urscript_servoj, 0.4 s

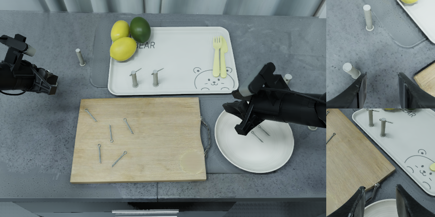R joints 7 82 -65 50 48 -75, 353 -128 155, 47 62 -63, 82 -58 4, 31. L joints 17 100 -80 -40 52 63, 446 318 105, 56 -33 -76, -47 -88 3, 29. Camera 5 11 705, 51 2 -86, 3 -100 -1
servoj([0.1281, 1.4341, -1.1274, 0.8777, 0.8458, -1.3048]) # right
rq_move(175) # right
servoj([0.3038, 1.7398, -1.4035, -0.7007, 0.9038, 1.0996]) # left
rq_move(180) # left

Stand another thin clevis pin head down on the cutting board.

servoj([0.0726, 1.2998, -0.9650, 0.8467, 0.8534, -1.2699]) # right
rq_move(173) # right
servoj([0.3343, 1.7740, -1.4492, -0.6885, 0.8801, 1.1013]) # left
rq_move(177) # left
